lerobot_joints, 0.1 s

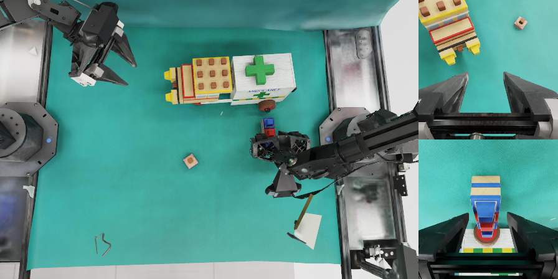R joints 22 2 51 -36 53 -46, 11 -227 40, 50 5 -86, -8 100 1, 51. L joints 42 -14 33 -44 61 77, 122 145 215, -27 -60 -75, -94 33 8, 45. Camera -145 -12 826, 18 -5 -98, 0 -100 5
{"right_j1.pos": 21.9, "right_j2.pos": 2.1, "right_j3.pos": 51.1, "right_j4.pos": -36.5, "right_j5.pos": 52.8, "right_j6.pos": -45.6, "right_grip.pos": 78, "left_j1.pos": 41.5, "left_j2.pos": -14.5, "left_j3.pos": 32.7, "left_j4.pos": -44.0, "left_j5.pos": 60.7, "left_j6.pos": 77.5, "left_grip.pos": 70}

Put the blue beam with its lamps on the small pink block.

{"right_j1.pos": 20.6, "right_j2.pos": 4.0, "right_j3.pos": 51.7, "right_j4.pos": -38.0, "right_j5.pos": 50.6, "right_j6.pos": -44.6, "right_grip.pos": 79, "left_j1.pos": 41.5, "left_j2.pos": -14.5, "left_j3.pos": 32.7, "left_j4.pos": -44.0, "left_j5.pos": 60.7, "left_j6.pos": 77.5, "left_grip.pos": 69}
